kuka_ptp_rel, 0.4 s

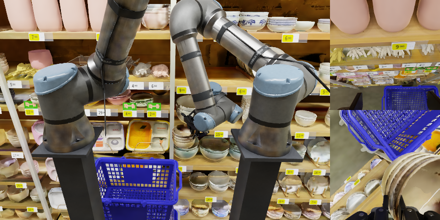R joints -45 -154 -142 45 87 265, 381 -132 -210, 27 19 -94, 61 73 32, 16. L joints -45 -52 -109 -86 71 42, 371 363 440, 49 2 -87, -2 -100 -3, 88. Camera -575 -18 399, 90 3 -44, 3 -100 0

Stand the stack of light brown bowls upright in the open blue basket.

R: PTP_REL {A1 7.07, A2 -7.63, A3 11.29, A4 -3.57, A5 2.97, A6 -8.68}
R: GRIP(0.0)
L: GRIP(87.6)
